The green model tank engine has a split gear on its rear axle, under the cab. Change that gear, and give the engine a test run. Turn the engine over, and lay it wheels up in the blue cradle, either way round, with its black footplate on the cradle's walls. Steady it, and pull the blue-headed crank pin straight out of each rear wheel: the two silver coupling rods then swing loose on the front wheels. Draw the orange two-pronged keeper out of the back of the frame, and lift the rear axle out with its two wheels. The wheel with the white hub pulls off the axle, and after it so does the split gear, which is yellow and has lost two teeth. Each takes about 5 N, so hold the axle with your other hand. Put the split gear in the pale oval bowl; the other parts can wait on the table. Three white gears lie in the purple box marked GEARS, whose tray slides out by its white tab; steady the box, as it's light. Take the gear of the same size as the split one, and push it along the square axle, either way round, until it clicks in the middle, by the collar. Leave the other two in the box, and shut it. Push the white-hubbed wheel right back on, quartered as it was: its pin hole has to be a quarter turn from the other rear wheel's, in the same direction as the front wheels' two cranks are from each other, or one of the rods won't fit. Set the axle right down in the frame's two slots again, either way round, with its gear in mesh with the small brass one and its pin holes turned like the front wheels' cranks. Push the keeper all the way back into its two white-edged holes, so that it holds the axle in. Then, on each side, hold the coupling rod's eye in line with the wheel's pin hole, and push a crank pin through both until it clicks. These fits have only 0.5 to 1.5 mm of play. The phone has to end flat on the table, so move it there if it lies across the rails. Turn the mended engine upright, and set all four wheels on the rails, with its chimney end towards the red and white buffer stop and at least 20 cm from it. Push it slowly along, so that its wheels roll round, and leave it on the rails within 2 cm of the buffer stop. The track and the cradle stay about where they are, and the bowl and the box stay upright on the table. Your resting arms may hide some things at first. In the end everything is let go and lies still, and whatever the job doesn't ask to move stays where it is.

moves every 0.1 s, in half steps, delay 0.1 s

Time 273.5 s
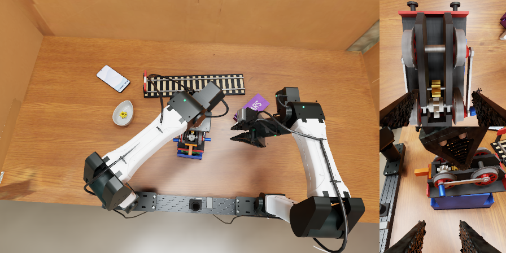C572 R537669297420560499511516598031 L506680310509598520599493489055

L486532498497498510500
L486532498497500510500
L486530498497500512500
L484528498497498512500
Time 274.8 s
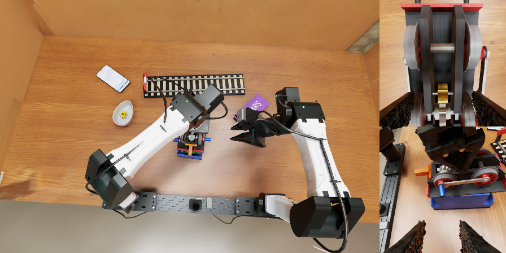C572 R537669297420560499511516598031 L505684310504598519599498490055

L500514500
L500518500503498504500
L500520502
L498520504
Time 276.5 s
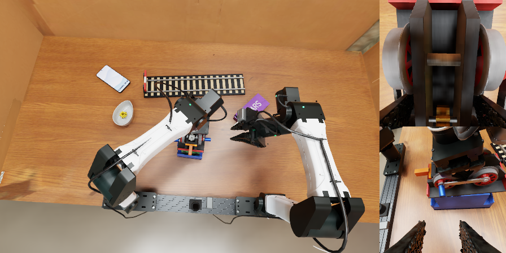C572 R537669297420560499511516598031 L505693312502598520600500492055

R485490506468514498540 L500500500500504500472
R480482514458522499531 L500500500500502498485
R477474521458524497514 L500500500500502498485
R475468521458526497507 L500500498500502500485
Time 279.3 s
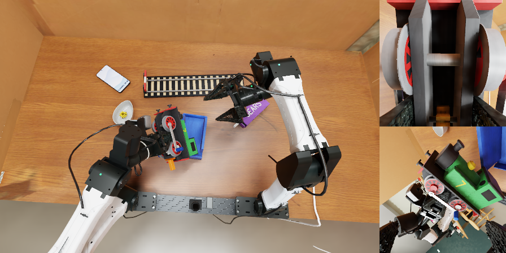C572 R518653314412544482548575454084 L482675298556560557572430502044

R470464516459522503500 L490398519537512464490
R474468513468518502500 L502398518532516472490
R476470513471516503500 L508396517531520476490
R476470513473514503500 L512386520531522480490
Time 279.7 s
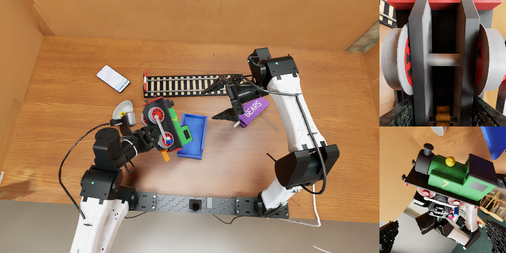C572 R515651317410541483541563434084 L476667303560543568562422494044

R474470511473514503500 L509374527532518482490
R477472509479510504500 L512372518532518484490
R473478505486506502500 L512368514534516484490
R471482503494504503500 L511370509534516484490
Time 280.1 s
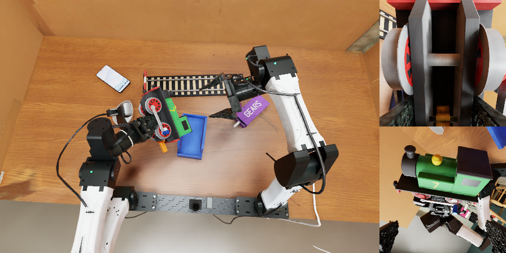C572 R514650318409539484537553424084 L474663309563538568559420490044

R470484500 L509378509530514485490
R474486495 L509386505528514487490
R479488489494500501500 L512392501526514489490
R481486488 L512394499524512489490
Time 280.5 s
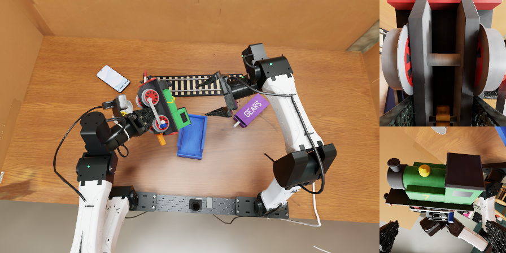C572 R511650320409539485535551421084 L473656314565530570555418483044

R483486488 L512398497524512489490
R483488488 L513398495524510489490
R483486488502500502500 L511398495524510489490
R483484488 L511398495524510489490
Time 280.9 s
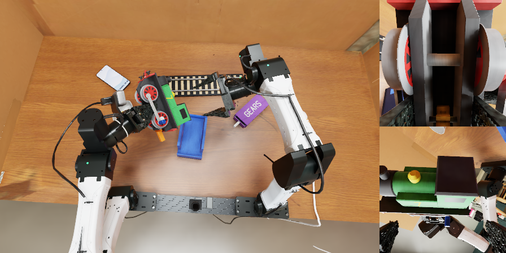C572 R509651320409539484535549420084 L473654316566527570554418481044

R488480484 L511402493521510490490
R490476483 L513408490519510492490
R492474485506498503500 L514412488519510492490
R492474485506498503500 L514414486519510492490
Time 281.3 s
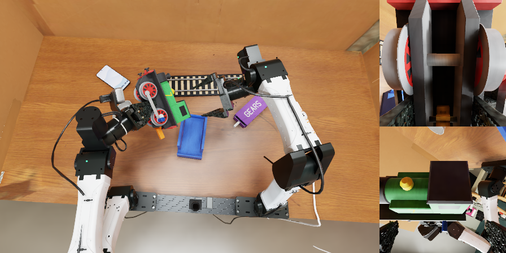C572 R508652320409538484534547419084 L473651317567525570553418479044

R492474487506498503500 L514416486517510492490
R492474487506498503500 L512416485517510492490
R495478489508498503500 L512424487517508494490
R497484496506498503500 L507446489513506495490
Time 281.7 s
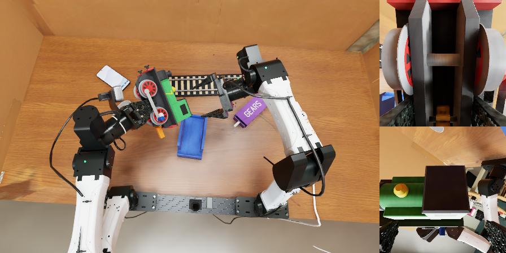C572 R508651318409538484534548419084 L473646317569521569551418475044

R498492500 L503468492508502497490
R498496502 L501484494
R498496502 L498492498
L498494502
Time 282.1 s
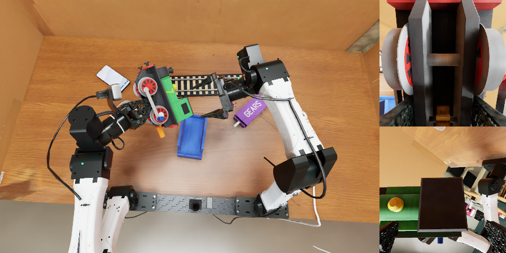C572 R507650318409538484534549420084 L474641315571517568548418470044

L498496502
hold
hold
hold
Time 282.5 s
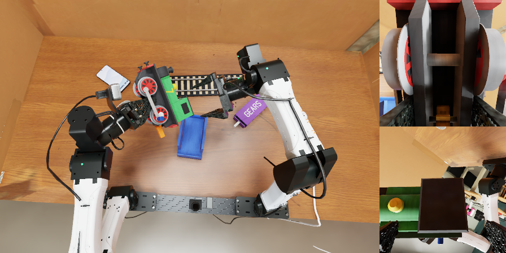C572 R507649318409538484534550421084 L474641315571517568548418470044

hold
R500504502
R500504502
R500504502
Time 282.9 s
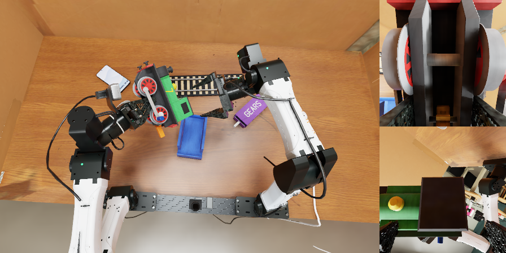C572 R507649318409537484534551421084 L474641315570517569549418470044

R500504502
R500506502
R500506502
R490508499
R480508498
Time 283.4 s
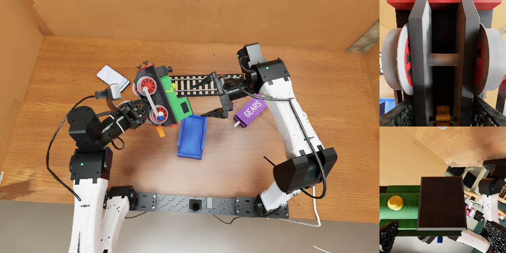C572 R507649318409537484534551421084 L474641316570517569549418470044

R474510495
R477516491492502497500
R483520490488504497500
R487518488491504495500
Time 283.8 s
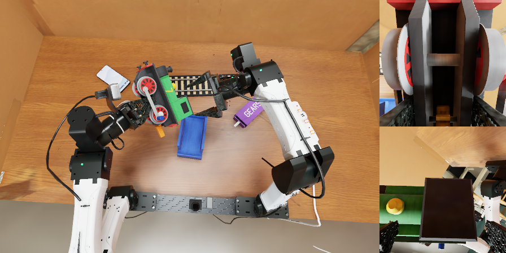C572 R502649319408536484535554423084 L474641316570517569549418470044

R488516486493506495500
R488514486495504495500
R490512485493506495500
R492510487497506494500
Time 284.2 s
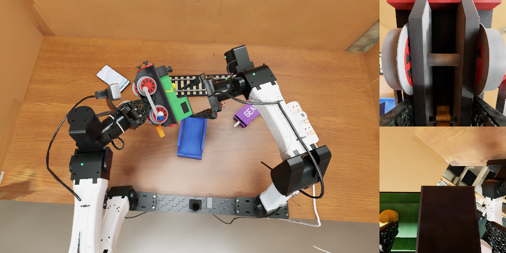C572 R499652318408535483535552422084 L474641316570517569549418470044

R495508487497506494500
R495508487497506494500
R495510487499506494500
R495510487499504494500
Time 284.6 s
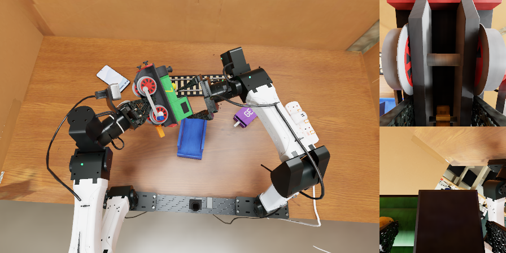C572 R496653318408535483535551422084 L474641316570517569549418470044

R501508488499504494500
R505504493498506496500
R507504495500506496500
R507504493499506494500
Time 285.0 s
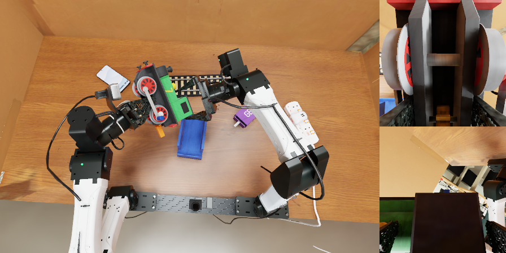C572 R495653317408536482535551421084 L474641316570517569549418470044

R507502491501504494500
R507502491500504496500
R507502493
R504502497
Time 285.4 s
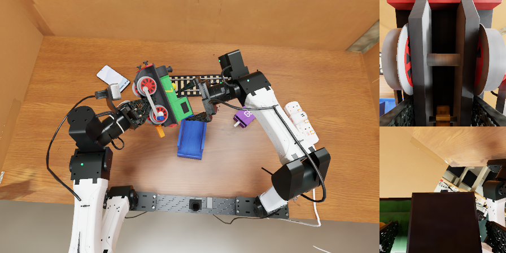C572 R495653316408537483535550421084 L474641316570517569549418470044

hold
hold
hold
hold
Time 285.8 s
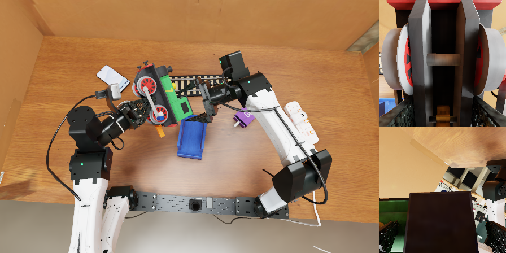C572 R496654316409537484534550420084 L474641316570517569549418470044

hold
R500498500500500500460
R500498500500500500460
R500498500500500500482
R500500500500500500484
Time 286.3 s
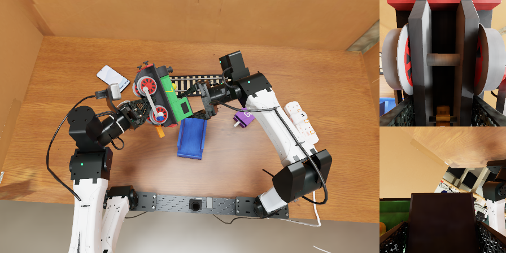C572 R496654316409537484534550420062 L474641316570517569549418470044

R500500500500500500484
R500500500500500500484
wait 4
L500502500500500502514
L500502500500500502513
L500502502500500500510
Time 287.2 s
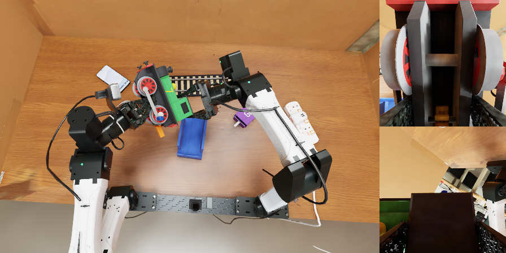C572 R496654316409538484534550420062 L474640316570517569549418470046

R500496498 L500506500
R500496498 L500506500
R500496498 L502506500
R500496498 L502506500
R500496498 L502506500
R498496498 L502506500
R498496498 L502506500
R500496498 L495504495498502500500
R500496500 L489504489
R500496498 L486502484
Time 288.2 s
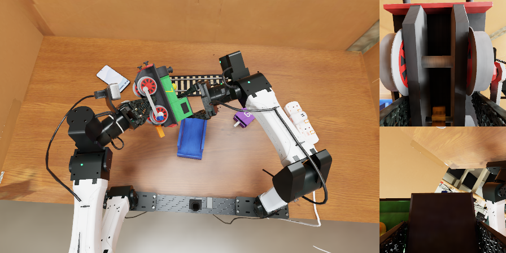C572 R496654316409538484534549420062 L474640315570516569549419469055

R498496500 L484502482500500504500
R498494500 L482500482
R498494500 L482498482
R498494500 L469496470
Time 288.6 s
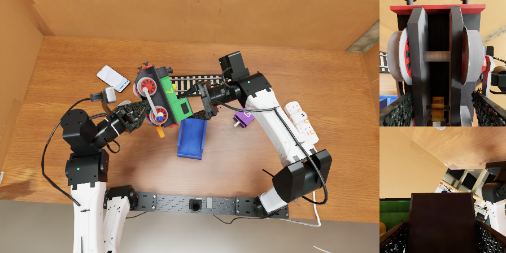C572 R496655316409539485535549420062 L471639313570516569549418470056

R498494500 L457494457
R498492498 L446500447505502507500
R496492498 L444506445507508509500
R496492498 L463506459513510510500
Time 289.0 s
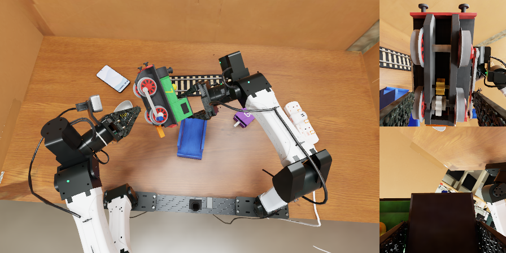C572 R496655316409540485535549420062 L463639305568519571549416476056

R526494505513496493490 L481524488537518525500
R555498513524494483490 L494558501544518534500
R546492522532494486490 L496566503527512523500
R550492540548492486490 L495586505520508521500
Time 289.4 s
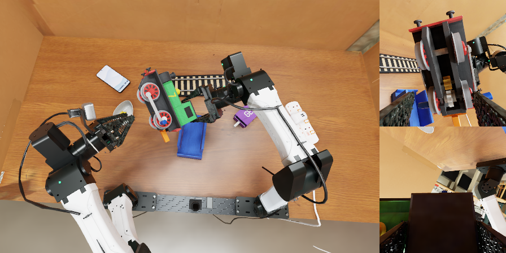C572 R500656314412545482539545420062 L460640302571515569556428459056

R556498533545490479490 L495596509523508523500
R549502528539490480490 L495592507514506518500
R550506536541490479490 L502596514510506515500
R554508537541490477490 L507598525516506520500
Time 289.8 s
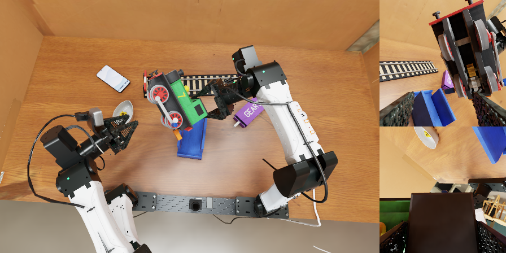C572 R508655317417555487547554430062 L459650304571513569563445445056

R550508534535492478490 L510600521507504513500
R546510538533492478490 L520600531497500508500
R542512537531492478490 L529594546497498510500
R544514540531492476490 L533602556491494505500
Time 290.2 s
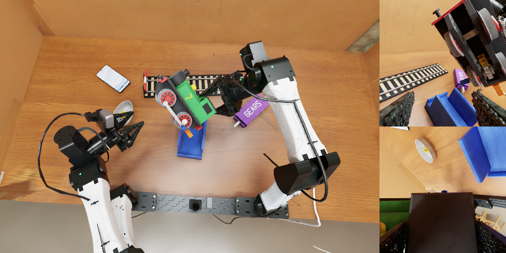C572 R514655319423564493554558439062 L461656307574510566565465433056

R536512533523496479490 L516598548480488500500
R534512536523496479490 L514600550480486502500
R534514538523496479490 L520598555489488507500
R539516545525496477490 L529602560497490512500
